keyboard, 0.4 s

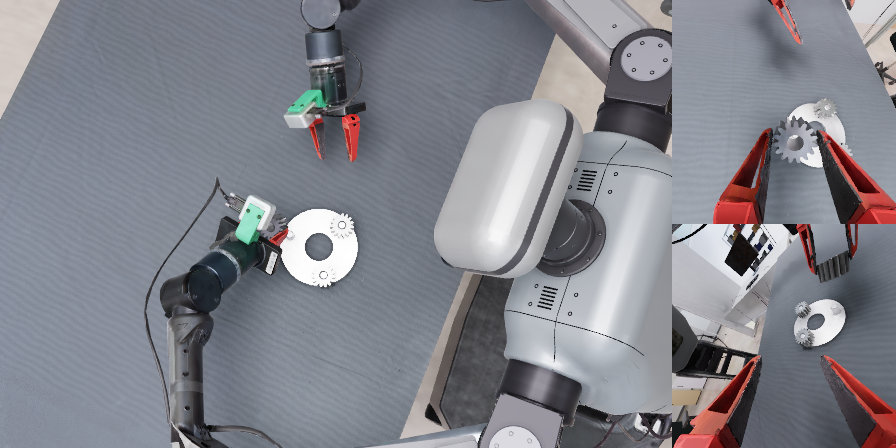R 5 1242 341, 11 43 -89, -72 65 23, 59. L -106 1258 215, 43 72 54, 85 -13 -50, 42. Camera 1376, 0 98 17, 100 0 0

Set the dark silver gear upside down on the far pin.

R> d29 f16 w5 i12 q15 j16 L> a2 f23 s18 k18 q5 j14 x42
